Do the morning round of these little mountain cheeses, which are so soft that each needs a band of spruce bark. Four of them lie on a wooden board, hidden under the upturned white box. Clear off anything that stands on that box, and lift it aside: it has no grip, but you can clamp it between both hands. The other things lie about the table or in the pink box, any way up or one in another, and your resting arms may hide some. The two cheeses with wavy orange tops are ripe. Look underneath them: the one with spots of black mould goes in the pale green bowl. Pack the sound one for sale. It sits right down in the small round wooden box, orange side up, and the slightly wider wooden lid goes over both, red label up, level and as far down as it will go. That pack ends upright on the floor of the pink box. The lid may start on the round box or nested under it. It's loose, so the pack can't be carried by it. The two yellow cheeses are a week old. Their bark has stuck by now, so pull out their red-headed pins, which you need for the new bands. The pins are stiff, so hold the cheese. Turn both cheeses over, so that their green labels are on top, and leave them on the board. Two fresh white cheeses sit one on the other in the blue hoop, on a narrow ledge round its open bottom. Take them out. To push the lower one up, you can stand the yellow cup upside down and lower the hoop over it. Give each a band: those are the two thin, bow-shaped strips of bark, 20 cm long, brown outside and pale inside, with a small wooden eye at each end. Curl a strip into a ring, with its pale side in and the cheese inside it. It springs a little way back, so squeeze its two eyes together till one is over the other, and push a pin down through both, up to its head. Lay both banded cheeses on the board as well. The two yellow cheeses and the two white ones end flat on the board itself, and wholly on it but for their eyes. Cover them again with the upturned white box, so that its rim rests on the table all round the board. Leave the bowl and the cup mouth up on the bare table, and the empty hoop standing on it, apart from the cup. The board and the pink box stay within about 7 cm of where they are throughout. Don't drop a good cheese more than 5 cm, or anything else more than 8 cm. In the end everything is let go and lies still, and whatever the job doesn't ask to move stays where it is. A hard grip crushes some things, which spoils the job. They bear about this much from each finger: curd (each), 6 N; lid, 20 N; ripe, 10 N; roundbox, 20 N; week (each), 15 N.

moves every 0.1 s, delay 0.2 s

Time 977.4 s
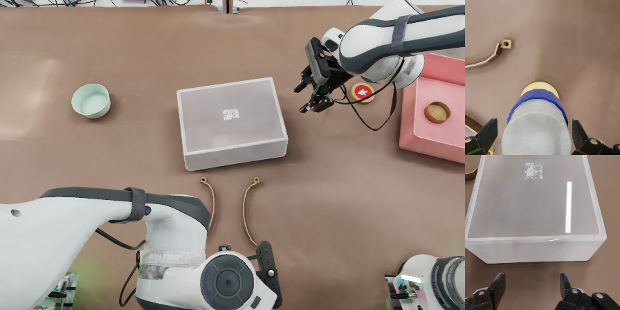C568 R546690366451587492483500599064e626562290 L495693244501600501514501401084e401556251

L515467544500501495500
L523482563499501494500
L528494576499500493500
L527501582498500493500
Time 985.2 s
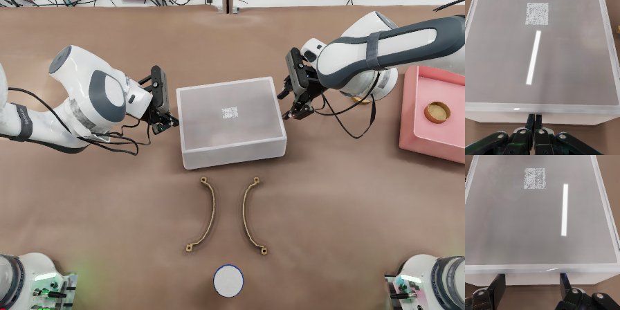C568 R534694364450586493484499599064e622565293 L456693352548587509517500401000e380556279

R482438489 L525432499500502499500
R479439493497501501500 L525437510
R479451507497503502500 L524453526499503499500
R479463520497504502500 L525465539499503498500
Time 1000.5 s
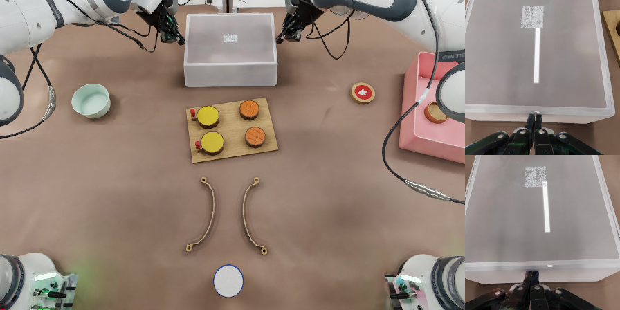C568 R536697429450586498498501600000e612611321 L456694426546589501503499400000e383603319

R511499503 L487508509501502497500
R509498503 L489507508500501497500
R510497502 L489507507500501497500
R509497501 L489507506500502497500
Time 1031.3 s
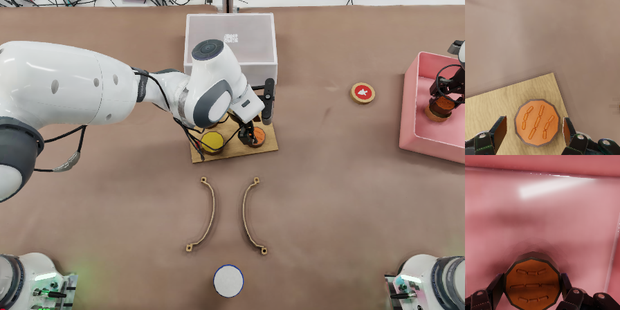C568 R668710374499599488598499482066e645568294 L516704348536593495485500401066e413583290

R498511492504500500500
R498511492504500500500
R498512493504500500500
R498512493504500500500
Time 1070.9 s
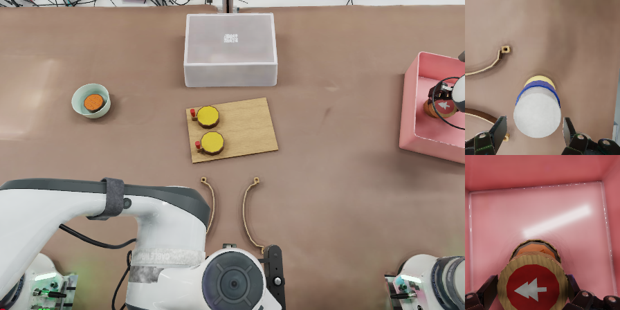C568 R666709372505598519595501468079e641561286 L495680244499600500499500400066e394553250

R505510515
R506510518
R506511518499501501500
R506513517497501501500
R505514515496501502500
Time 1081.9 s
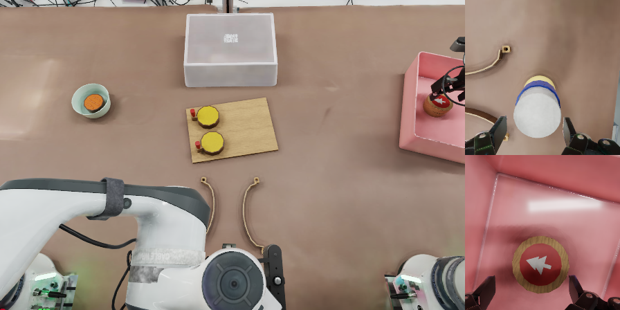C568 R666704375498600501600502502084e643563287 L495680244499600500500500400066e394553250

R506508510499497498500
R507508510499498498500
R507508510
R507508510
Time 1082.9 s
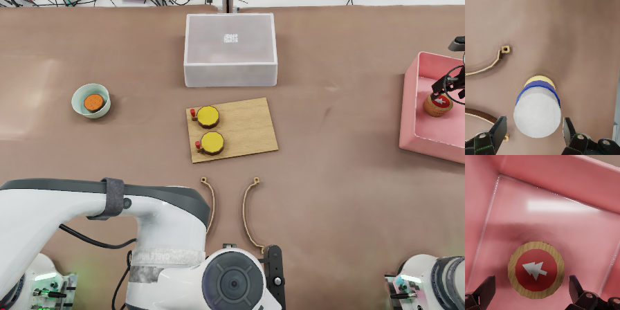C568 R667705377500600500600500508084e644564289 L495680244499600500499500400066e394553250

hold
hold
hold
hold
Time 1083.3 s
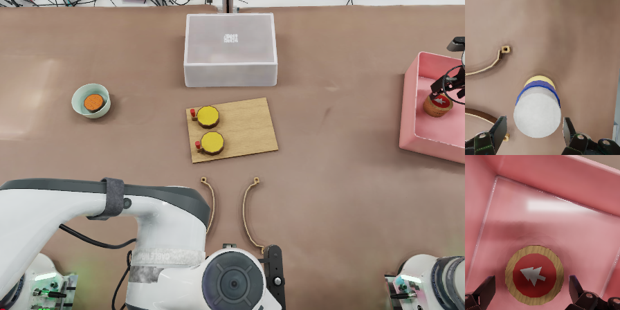C568 R668706378499600500600501508084e645565290 L495680244499600500499500400066e394553250

hold
hold
hold
hold
hold
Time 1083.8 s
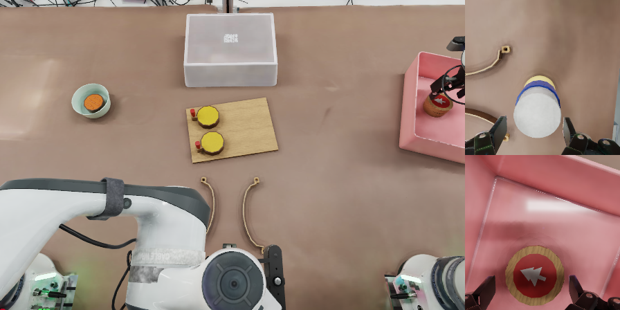C568 R667706378500600500600500507084e645565290 L495680244499600500499500400066e394553250

hold
R500502499500500501500 L500500500500499500519
R500505499 L500500500500499500519
R500510499500499502500 L500500500500499500518
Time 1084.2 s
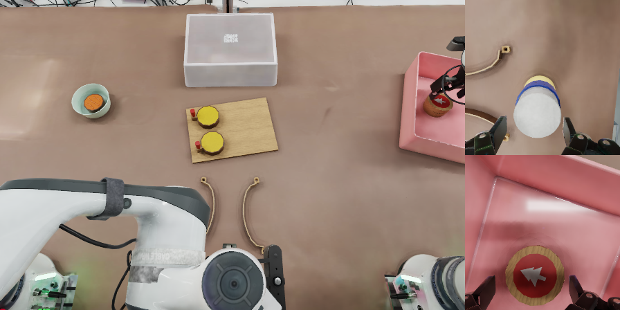C568 R667706378500600500600500507084e645565290 L495680244499600500499500400066e394553250

R499515500 L500500500500499500507
R499515500
R499516502
R499514504
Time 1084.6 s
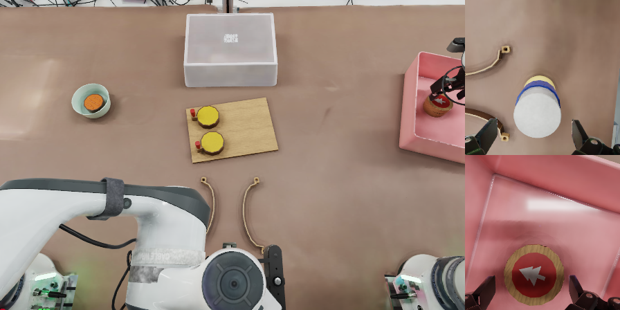C568 R667708377499600499600501506084e646566290 L495680244499600500499500400084e394553250

R500514505
R501512506
R501512506 L500500500500499500482
R501513506 L500500500500499500482
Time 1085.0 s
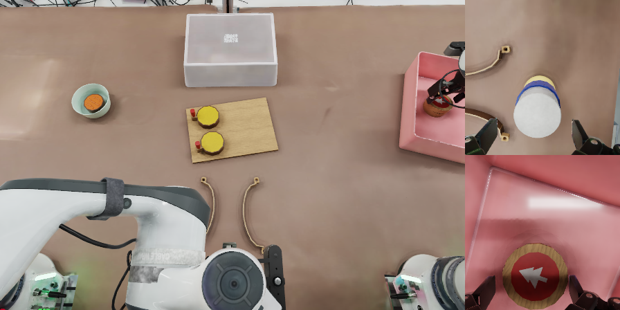C568 R667710376498600498600502506084e647567292 L495680244499600500499500400084e394553250

R502511506 L500500500500500500482
R502509505
R502507505
R502506505
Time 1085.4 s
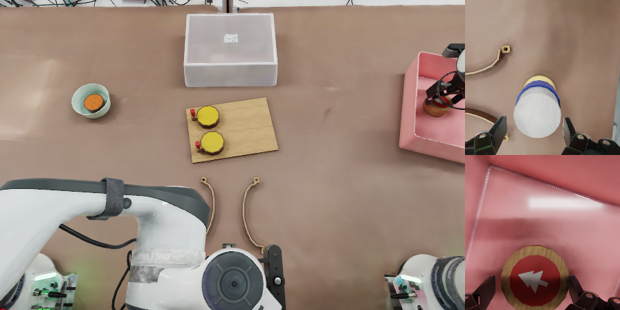C568 R667712377498600498600502506084e647568293 L495680244499600500500500400066e394553250

R502505505
R502505505
R502505505
R502505505
R502505504
R502504502
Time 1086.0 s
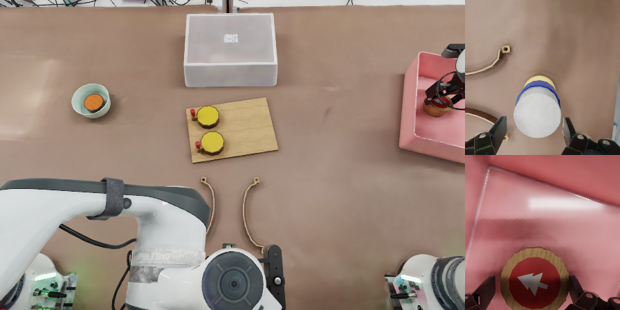C568 R667713377498600499600502506084e647568293 L495680244499600500500500400066e394553250

R502502501
hold
R502499500
R502498500
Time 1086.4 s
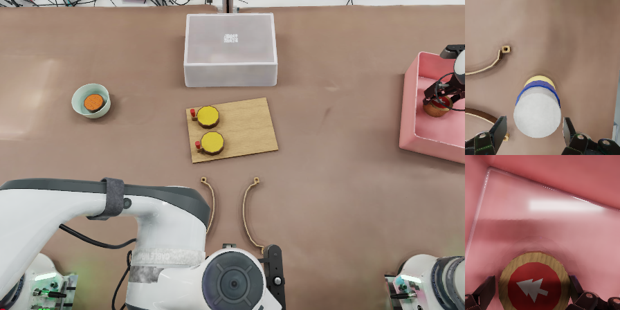C568 R667714378498600500600502507084e648569294 L495680244499600500500500400066e394553250

R501498499
hold
hold
hold
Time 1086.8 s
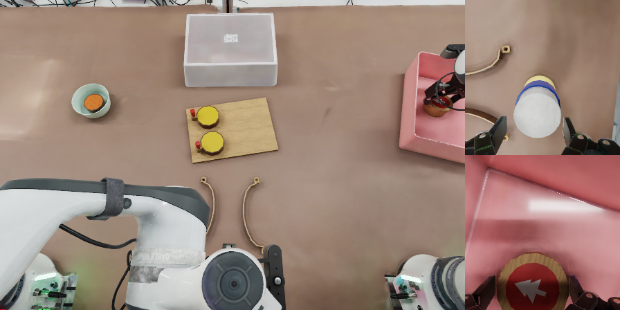C568 R667714378498600500600502508084e648569294 L495680244499600500500500400066e394553250

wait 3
R500499499500500500494 L500500500500500500519
R499499499500500500494 L500500500500500500519
R499499499500500500494 L500500500500500500518
L500500500500500500507
hold
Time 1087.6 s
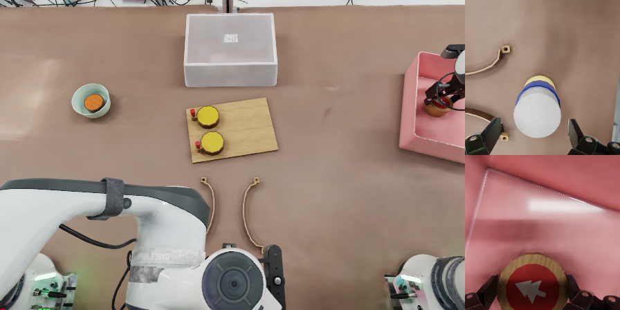C568 R668714378498600500600502508079e648569294 L495680244499600500500500400081e394553250

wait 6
R499494499
R499490499
R499483499
R499477498
R498476497 L500500500500500500482
R497478495 L500500500500500500482
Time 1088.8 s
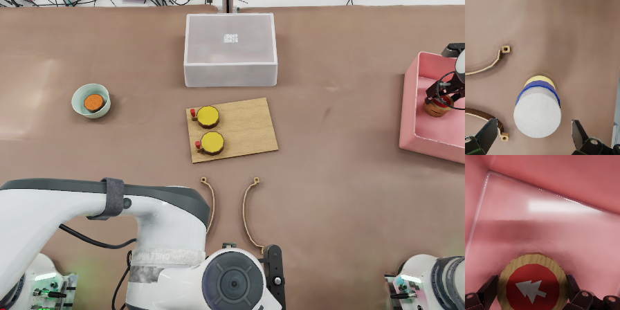C568 R668712379499600501600501508079e647568293 L495680244499600500500500400084e394553250

R496484494 L500500500500500500482
R495490494
R494495493
R494497493
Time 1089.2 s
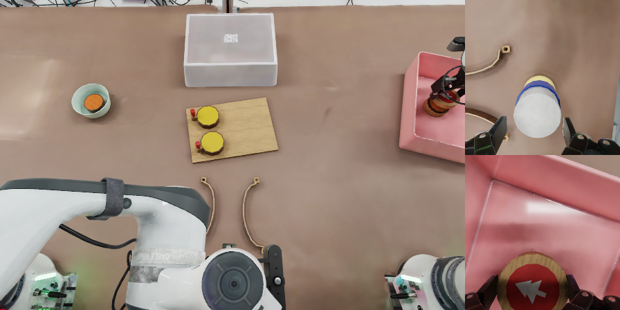C568 R669707380500600501600500508079e646566291 L495680244499600500500500400066e394553250

R494497493
R494497493
R494497493
R495497494
R496497496
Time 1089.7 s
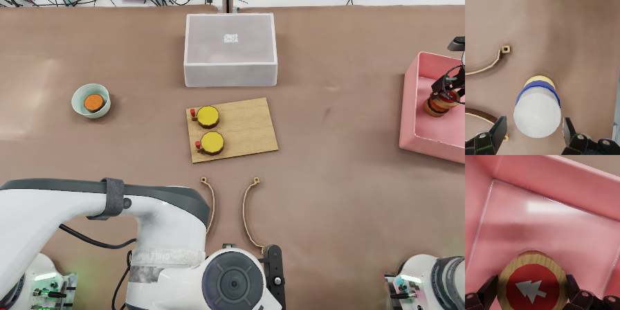C568 R668707379499600500600501508079e646566291 L495680244499600500500500400066e394553250

R497497498
R499498499
hold
hold
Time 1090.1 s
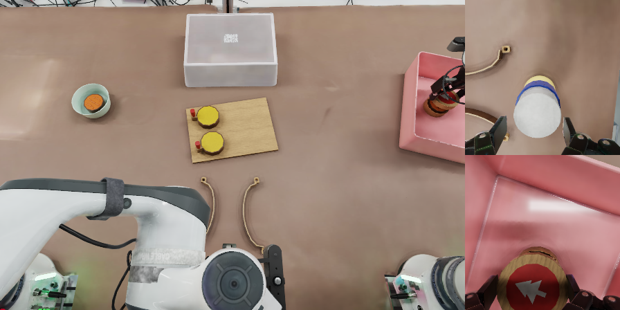C568 R667706378498600500600502508079e646565290 L495680244499600500500500400066e394553250

R502501500
R502501500
hold
hold
hold
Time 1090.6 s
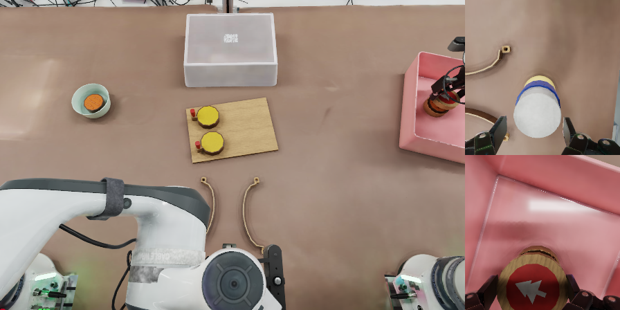C568 R667706378498600500600502508079e646565290 L495680244499600500500500400066e394553250

hold
hold
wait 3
R500497501500501500500 L500500500500500500519
R500493501500502500500 L500500500500500500519
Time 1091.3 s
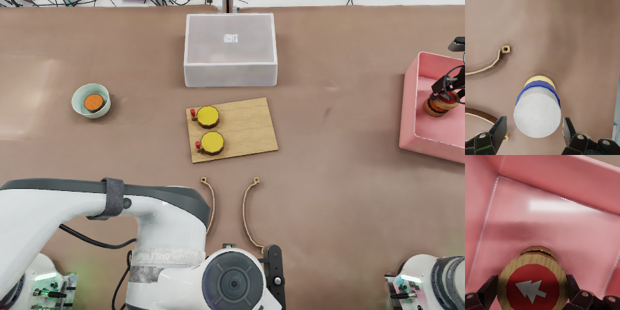C568 R667706378498600500600502508079e646565289 L495680244499600500500500400066e394553250

R499483494500506499500 L500500500500500500518
R499474487499511499500 L500500500500500500507
R498482478499515498500
R497493470499517497500
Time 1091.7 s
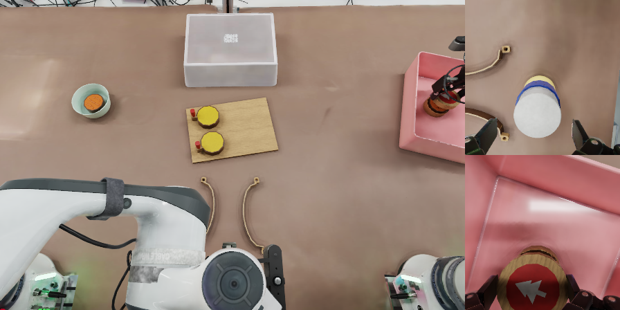C568 R667705378498600500600502506079e645564289 L495680244499600500500500400084e394553250

R498508474499514497500 L500500500500500500482
R500519482500510497500 L500500500500500500482
R502518493501506497500 L500500500500500500482
R503516500501504497500
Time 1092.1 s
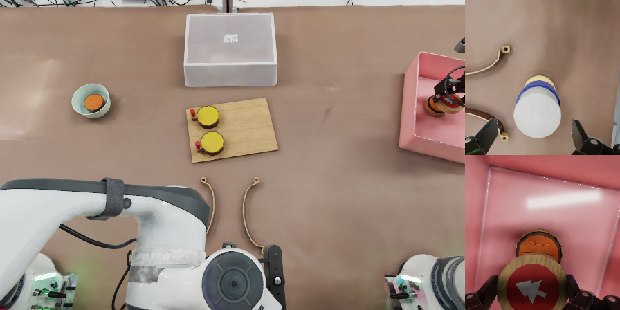C568 R666703371498600498600502493079e643561285 L495680244499600500500500400077e394553250

R503511504501503497500
R504509506501502497500
R504507507501502497500
R504506507501502497500
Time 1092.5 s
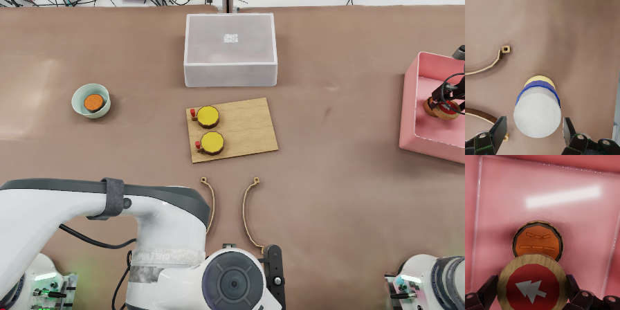C568 R665706368498600498599502490079e644561285 L495680244499600500500500400066e394553250

R504506507501502497500
R504506507501501497500
R504506507501501497500
R504505506
R504504505
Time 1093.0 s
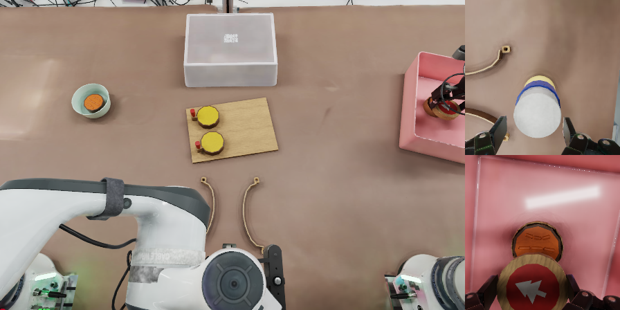C568 R666707368498600498599502489079e644561285 L495680244499600500500500400066e394553250

R504504505
R504504505
R504504505
R504504505
R504504505
R503503505
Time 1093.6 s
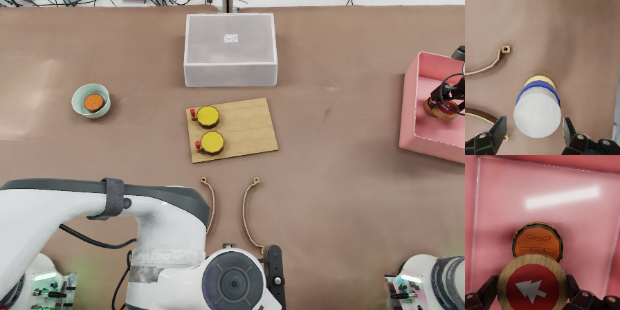C568 R666707369499600499599501489079e643562286 L495680244499600500500500400066e394553250

R502502504
R502501504
R502500504
R503499504
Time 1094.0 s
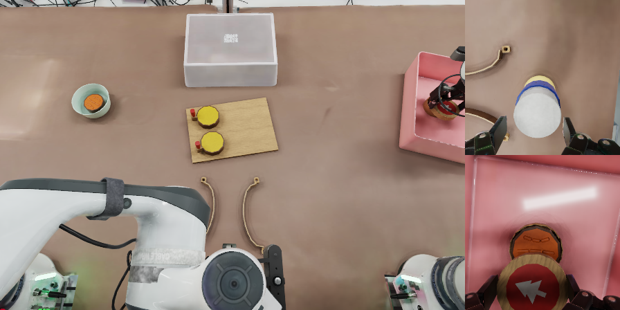C568 R666708369500600499599500489079e643562287 L495680244499600500500500400066e394553250

R503499504
R502499504
R502499504
R502499504
R502500504
R502499504
R502500503
R502500502
R501500502
R501500502
R501500502
R501500502
R501500502
R501500502
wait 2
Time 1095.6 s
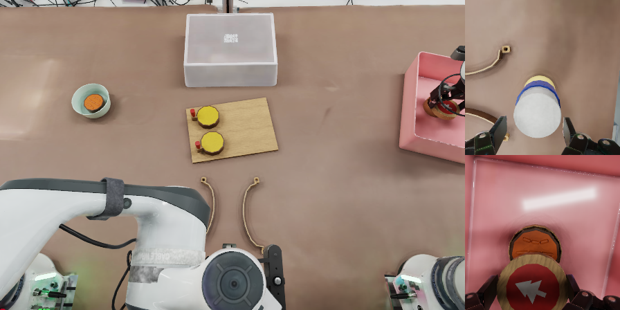C568 R666708370501600499599499489079e643562287 L495680244499600500500500400066e394553250

hold
hold
hold
hold
